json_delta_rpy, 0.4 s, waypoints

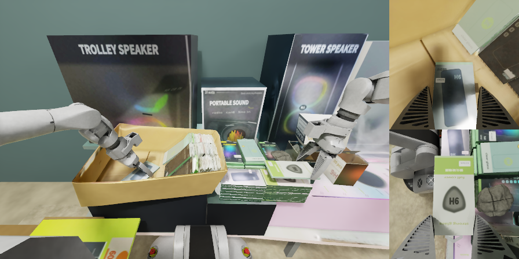R 251 -444 842, 1 20 -98, 100 -5 0, 93. L 343 287 741, 33 -21 -92, -52 -86 1, 109. Base. Camera -239 24 1312, 87 0 -50, 0 -100 0

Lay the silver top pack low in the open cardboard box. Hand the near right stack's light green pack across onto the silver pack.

{"right": {"position": {"x": -3.6, "y": 120.5, "z": 58.8}, "rotation": {"roll": 0.8, "pitch": 0.0, "yaw": 0.0}, "grip": 0.72}, "left": {"position": {"x": -9.9, "y": -29.2, "z": 102.6}, "rotation": {"roll": -0.1, "pitch": -0.4, "yaw": -11.1}, "grip": 0.92}}
